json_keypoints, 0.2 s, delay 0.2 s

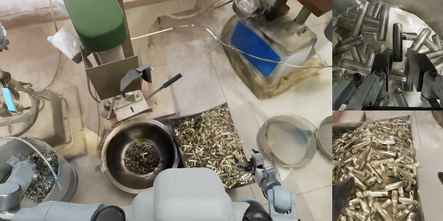R 303 -335 380, 79 21 -58, 25 -97 -1, 101. L 337 783 189, 36 34 -87, 82 -55 13, 23. Camera 0 46 1542, 42 -1 -91, -3 -100 0
{"right": {"points": [208.3, -360.6, 449.2, 287.7, -276.6, 380.4, 318.2, -394.1, 379.2]}, "left": {"points": [293.8, 742.1, 293.4, 354.6, 770.9, 191.8, 319.4, 794.5, 186.3]}}

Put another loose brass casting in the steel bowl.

{"left": {"points": [294.7, 745.0, 289.2, 346.0, 780.9, 186.3, 329.6, 791.9, 183.9]}}
